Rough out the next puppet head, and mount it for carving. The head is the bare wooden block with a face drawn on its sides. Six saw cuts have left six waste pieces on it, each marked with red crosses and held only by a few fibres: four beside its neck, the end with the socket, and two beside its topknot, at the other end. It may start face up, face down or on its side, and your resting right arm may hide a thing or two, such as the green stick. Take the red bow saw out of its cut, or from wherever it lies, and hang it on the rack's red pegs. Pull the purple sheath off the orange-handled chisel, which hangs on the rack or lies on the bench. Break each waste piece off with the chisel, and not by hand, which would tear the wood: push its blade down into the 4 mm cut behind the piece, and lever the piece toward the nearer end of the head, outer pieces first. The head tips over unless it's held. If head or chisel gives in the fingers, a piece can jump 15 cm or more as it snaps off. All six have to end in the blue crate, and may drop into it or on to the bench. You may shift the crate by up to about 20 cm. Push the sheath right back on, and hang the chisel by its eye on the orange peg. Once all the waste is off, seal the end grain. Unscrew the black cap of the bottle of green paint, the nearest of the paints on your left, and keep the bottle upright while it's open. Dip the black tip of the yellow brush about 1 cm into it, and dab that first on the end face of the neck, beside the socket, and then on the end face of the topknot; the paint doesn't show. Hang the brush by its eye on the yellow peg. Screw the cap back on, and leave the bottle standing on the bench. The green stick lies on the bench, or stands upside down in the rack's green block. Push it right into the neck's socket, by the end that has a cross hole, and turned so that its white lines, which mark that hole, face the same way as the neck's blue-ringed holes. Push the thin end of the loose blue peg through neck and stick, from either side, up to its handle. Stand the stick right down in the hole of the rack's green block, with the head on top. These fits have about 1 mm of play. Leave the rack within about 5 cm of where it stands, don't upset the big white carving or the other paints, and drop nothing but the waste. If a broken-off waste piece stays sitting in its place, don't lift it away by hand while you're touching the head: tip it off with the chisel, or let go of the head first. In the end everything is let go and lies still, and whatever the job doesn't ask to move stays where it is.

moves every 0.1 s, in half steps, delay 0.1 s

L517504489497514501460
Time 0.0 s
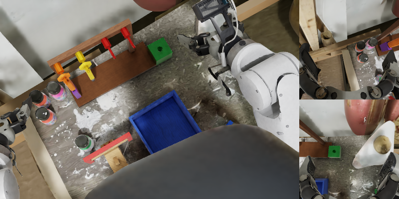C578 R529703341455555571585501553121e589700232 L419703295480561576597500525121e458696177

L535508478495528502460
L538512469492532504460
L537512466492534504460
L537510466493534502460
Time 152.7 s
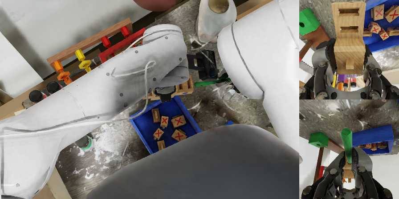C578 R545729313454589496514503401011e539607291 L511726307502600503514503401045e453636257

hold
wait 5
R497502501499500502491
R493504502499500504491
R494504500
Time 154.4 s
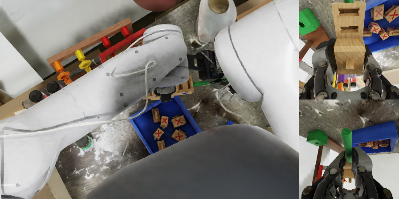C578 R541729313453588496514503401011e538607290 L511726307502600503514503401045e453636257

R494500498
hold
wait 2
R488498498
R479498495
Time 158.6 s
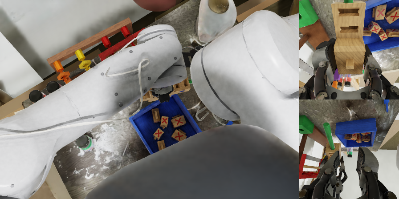C578 R546720305456589485539504408032e530609284 L508726307501600503527502404045e451636257

R541556467501466492500 L477500492496470499490
R536564468501466492500 L475500492496470499490
R524542479500478494500 L485500495498482499490
R520540484499482496500 L489500496498486499490e494488500
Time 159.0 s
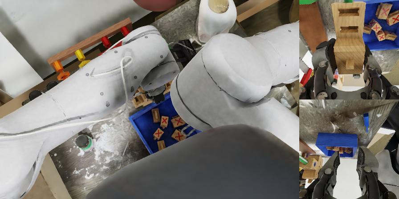C578 R553731299464590477559503420032e525623283 L503726306501600501548501412045e446637256

R520542486501480496500 L489500496498482499490e494486500
R521544482499480496500 L481500500499484502490
R517532489501484496500 L487500500500488500490
R515526493501488496500 L491500497500490500490
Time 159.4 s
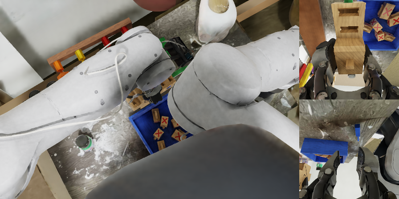C578 R555738295469591472569502428032e524631283 L501727305501600500557500418045e445636255

R513522494501490496500 L492500497500490500490
R512520496501490496500 L492500497500490500490
R511516498501492496500 L494498498500492500490e496486501
R511514499502492494500 L494498498498494499490e497484501
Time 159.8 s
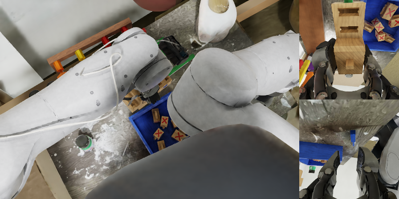C578 R557742293471591470574501433032e524635282 L499727305501600500564499423045e443636255

R509514499504492495500 L493498502500494500490
R509512499502492494500 L495500502500494500490
R508512496501494496500 L494500500500494500490
R505508498501494496500 L496498501
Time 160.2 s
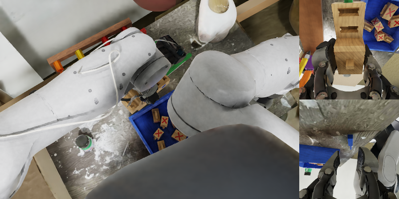C578 R558745292473591470576502436032e524637282 L498727305501600499567499426045e443634255

R504504499
hold
R503500503
R503500503
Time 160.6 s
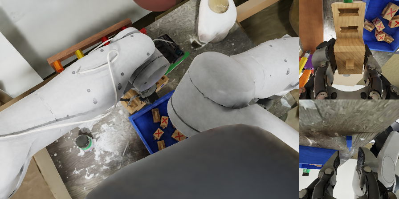C578 R558746292473591469577502437032e524638282 L498727304501600499568499427045e443634255

R503500503
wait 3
R496518494500500500500
R489534490
R485542482
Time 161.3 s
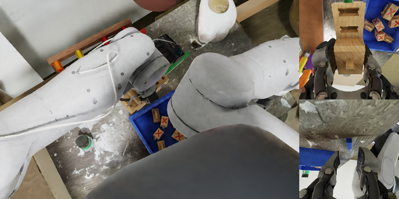C578 R558748292474592470578502437032e524639282 L498727305501600499568499427045e443634255

R485542482498498499500
R488530485
R493516489
R498506495500502500468 Le501488503
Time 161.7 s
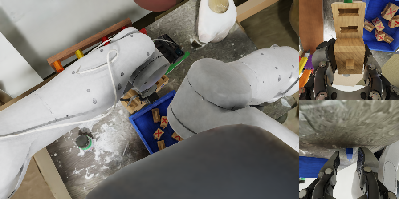C578 R556755289474592469578501438032e524642281 L498727305501600499568499427045e443634255

R499504497500502500468 Le501488503
R499502497500500500481
R499500497499500502490
R499500497499500502490
